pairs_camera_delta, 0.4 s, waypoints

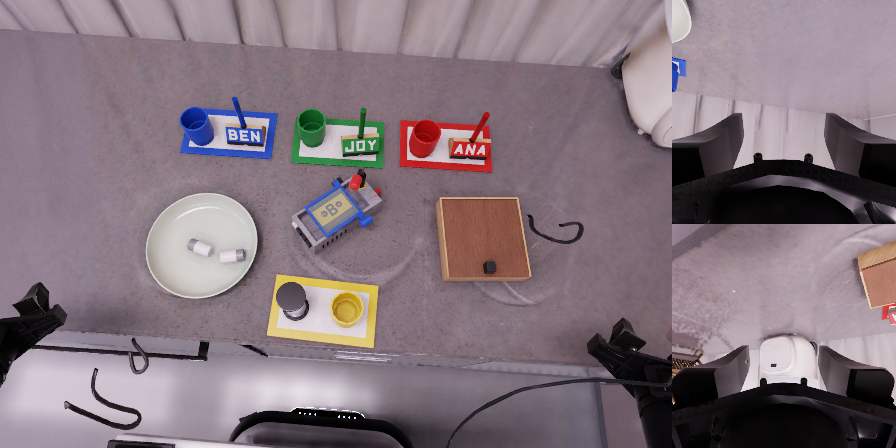R 403 155 554, 41 -38 83, -85 -50 19, 67. L -428 106 570, -28 -47 83, -92 37 -11, 65. Camera 762, 1 -35 -94

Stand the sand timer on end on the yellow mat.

R: position x=+0 y=+0 z=+0 rotation rx=+0.2 ry=-0.2 rz=+0.0 grip=+2 | L: position x=-20 y=-2 z=-2 rotation rx=-2.4 ry=-1.9 rz=-2.0 grip=+1
